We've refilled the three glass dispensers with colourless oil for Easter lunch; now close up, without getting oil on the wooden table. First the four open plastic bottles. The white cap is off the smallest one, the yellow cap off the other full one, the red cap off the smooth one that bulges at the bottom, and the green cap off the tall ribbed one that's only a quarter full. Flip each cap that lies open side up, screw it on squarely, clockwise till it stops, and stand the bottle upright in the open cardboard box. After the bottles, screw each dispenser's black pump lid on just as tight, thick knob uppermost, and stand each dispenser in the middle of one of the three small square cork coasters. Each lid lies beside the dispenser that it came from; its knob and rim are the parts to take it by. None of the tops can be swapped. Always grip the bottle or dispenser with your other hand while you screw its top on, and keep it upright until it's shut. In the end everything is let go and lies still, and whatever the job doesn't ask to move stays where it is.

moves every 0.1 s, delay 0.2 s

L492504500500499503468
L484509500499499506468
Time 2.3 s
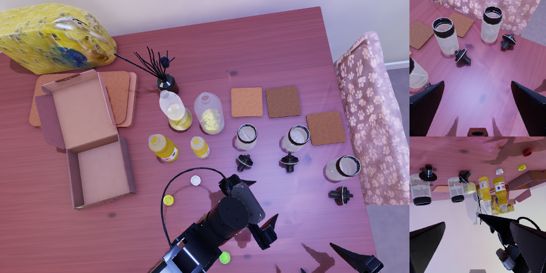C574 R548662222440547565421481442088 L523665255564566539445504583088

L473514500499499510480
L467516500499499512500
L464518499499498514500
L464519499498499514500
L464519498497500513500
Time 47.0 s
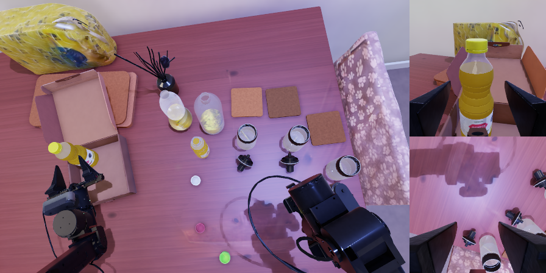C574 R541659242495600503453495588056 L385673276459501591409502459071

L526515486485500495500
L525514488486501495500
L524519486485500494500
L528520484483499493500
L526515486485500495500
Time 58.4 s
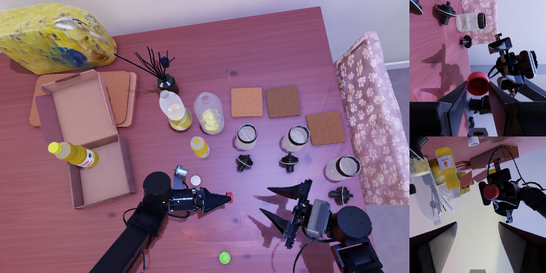C574 R521669253407513534464477410056 L501676254598519505480598508028

R493498499519483502500 L508486499504505489490
R493498499519483502500 L508488498503505492490
R492499498518484502500 L508491497502504495490
R491500498516486502500 L508495496502503497490
R486500497511490502500 L508497496501503499490
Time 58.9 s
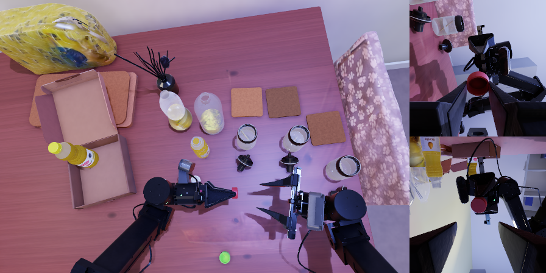C574 R518669255401503513487501401056 L505671256600503502497599512028

R483500497506493501500 L507498496
R487499497503496501500 L505499497
R490500498 L504500497
R490501499 L503500497
R490501499 L503500497
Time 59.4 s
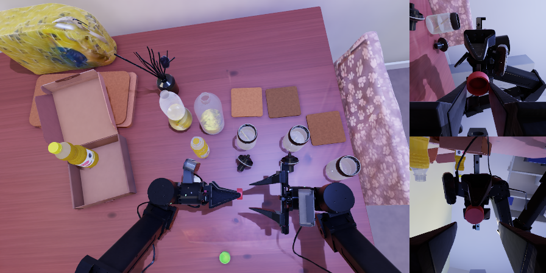C574 R513669254400500502498513401056 L508670256600501499499599513028

R491500499 L503499497
R493500500 L503499497
R493501500 L502500497
R492502499 L502500497
R495502499 L502500497
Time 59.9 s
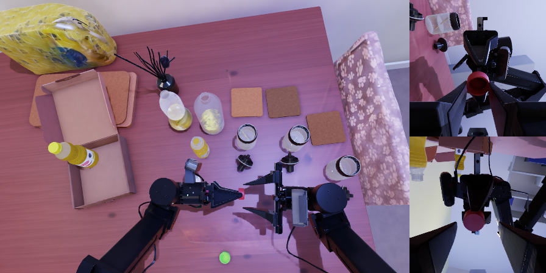C574 R509669254400500502498514401056 L509670256600501500499599513028

R497502499 L501499497
L501499497
L501499497
L501499497
hold
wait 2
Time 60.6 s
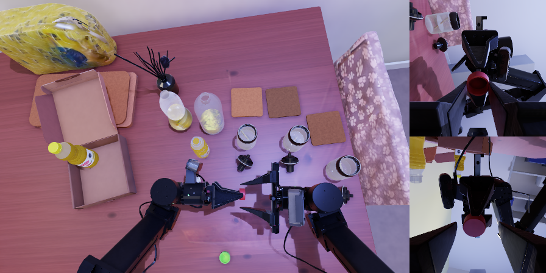C574 R507669255400500502498513401056 L510670256600501499499599513028

hold
hold
R500499500500500500460
R500499500500500500460
R501500500500500500460
R500500499500499500473
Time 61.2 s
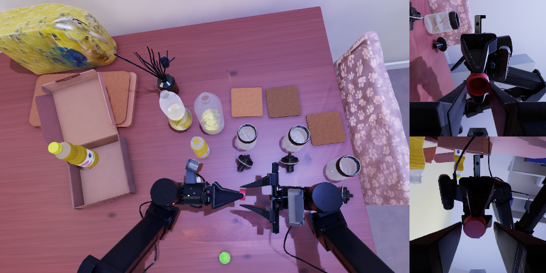C574 R507669255400500502498514401036 L510670255600501498499599513028

R500500499500499500473
R500500498500499500473
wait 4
L500500501500499499540
L499500501500499499540
L500500501500499500540
R500500504 L500503499499501501534
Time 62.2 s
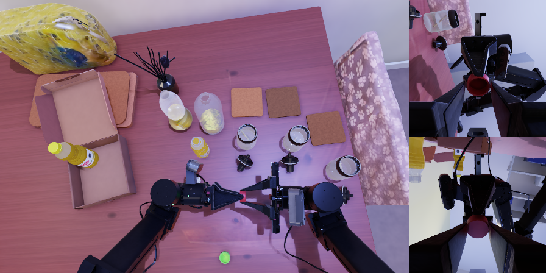C574 R507669254400500500500514401028 L510670255600501499500599514044

R501500504 L498502499499501501520
R501500503 L495500499500501500509
R502500502 L490500500
R504501502 L486500499
R508500501 L481500504504499501500
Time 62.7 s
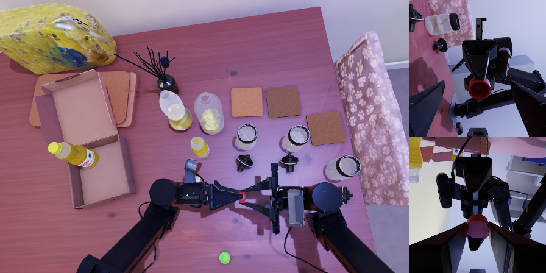C574 R507669254400500501499514401028 L508670256600501500499599513087

R511500499 L478500508506498503500
R516497497499503498490 L473502514511495505500
R519493495499507497490 L470505518514493507500
R522491494498512494490 L472504519516492508500
R524492493496516491490 L475503518517492508500
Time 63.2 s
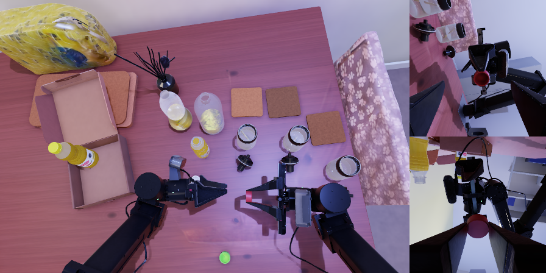C574 R512669254400501504496511401028 L498671261600505506494597522087

R526491493495518488490 L477502516518491508500
R526493493494517486490 L478502515518491508500
R526495492494516484490 L481501513517491509500
R526496492494514483490 L482502513517491509500
R526494492495513482490 L483501513517491509500
